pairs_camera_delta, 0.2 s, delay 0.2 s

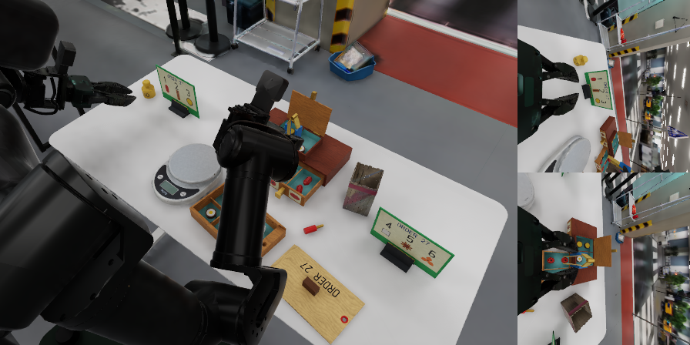R 78 -90 923, 50 -6 86, 76 50 -41, 36. L -377 -227 1107, 75 -5 66, 54 64 -55, 29. Camera 805, 0 -65 -76

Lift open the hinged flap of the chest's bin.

R: position x=+2 y=+24 z=+25 rotation rx=-0.2 ry=+0.2 rz=-0.1 grip=-11 | L: position x=+0 y=+0 z=+0 grip=+1
